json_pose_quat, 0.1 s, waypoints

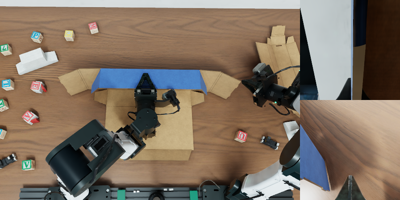R 375 -310 104, 57 61 -55, 72 -69 -2, 0. L 367 37 164, 100 1 -3, -3 0 -100, 2. Camera 40 41 903, 32 -2 -95, 0 -100 2
{"right": {"position": [0.375, -0.310, 0.104], "rotation": [0.193, -0.813, -0.342, -0.431], "gripper": 0.000}, "left": {"position": [0.367, 0.037, 0.164], "rotation": [0.494, -0.511, 0.506, -0.488], "gripper": 0.002}}

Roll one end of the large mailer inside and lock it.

{"right": {"position": [0.383, -0.297, 0.103], "rotation": [0.189, -0.817, -0.335, -0.429]}, "left": {"position": [0.365, 0.037, 0.166], "rotation": [0.496, -0.511, 0.506, -0.486], "gripper": 0.000}}
